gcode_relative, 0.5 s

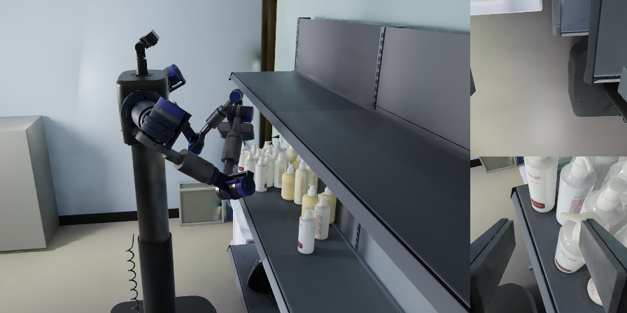R 373 154 232, 23 70 -68, 95 -32 0, 40. L 408 470 97, -1 -1 -100, -3 -100 1, 90. Camera 85 -1766 870, 13 93 -34, 99 -14 0

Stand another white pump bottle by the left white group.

T1 G91 G1 X37.6 Y-126.6 Z8.1 A0.8 B-0.3 C3.9 S39.6
